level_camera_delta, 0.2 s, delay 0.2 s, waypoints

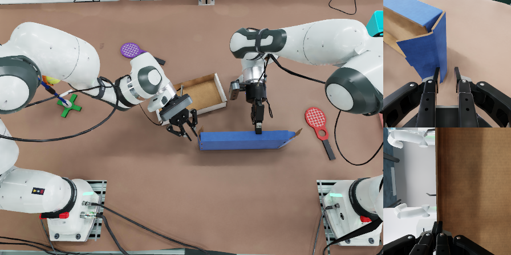R 201 880 287, 0 11 -99, 2 99 11, 4. L -40 949 294, 49 61 -63, -80 4 -59, 26. Camera 1036, -4 94 33, 100 4 0

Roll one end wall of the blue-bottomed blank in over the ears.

R491528505509501501496 L495500504499471499501
